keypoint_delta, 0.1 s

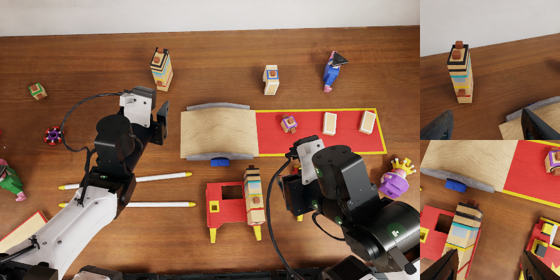R 170 604 153, -26 82 51, 94 10 32, 50. L -125 613 331, 26 33 91, 96 -2 -27, 54. Camera 793, 0 93 36, 100 0 0

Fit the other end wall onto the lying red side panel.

R512495492495491512499478528 L487552558496494504504492502
